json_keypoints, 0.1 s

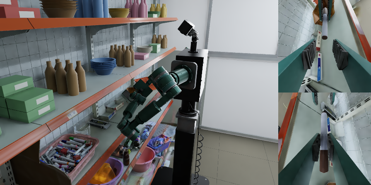R 425 -98 131, 48 65 -58, 77 -1 63, 15. L 418 6 139, 45 -73 -52, -77 -1 -64, 32. Camera -225 1396 779, 35 -87 -34, -93 -37 0
{"right": {"points": [367.2, -176.2, 201.0, 411.8, -98.0, 119.8, 438.8, -98.2, 141.9]}, "left": {"points": [364.1, 92.9, 202.0, 397.9, 5.7, 122.6, 437.7, 6.2, 155.9]}}

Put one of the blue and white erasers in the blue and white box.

{"right": {"points": [367.1, -188.8, 201.4, 418.3, -111.4, 124.7, 433.8, -111.8, 137.3]}, "left": {"points": [363.7, 105.8, 203.0, 397.7, 18.3, 123.8, 437.7, 19.6, 156.4]}}
